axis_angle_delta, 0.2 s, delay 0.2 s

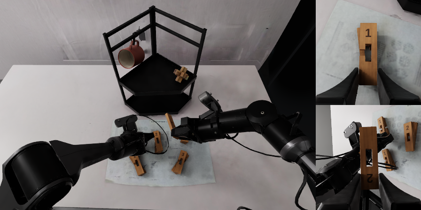R 241 -50 234, 14 78 -61, 8 -62 -78, 24. L 305 120 35, 45 19 -87, 35 -94 -2, 24. Camera 10 2 715, 57 2 -82, 2 -100 -1

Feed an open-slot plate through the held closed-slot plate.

right position: 0.0 0.1 0.6; rotation: -0.24 -0.94 0.26 2.3; gripper: 1.2
left position: -0.9 -1.3 5.5; rotation: -0.26 -0.29 -0.92 31.0; gripper: 1.2
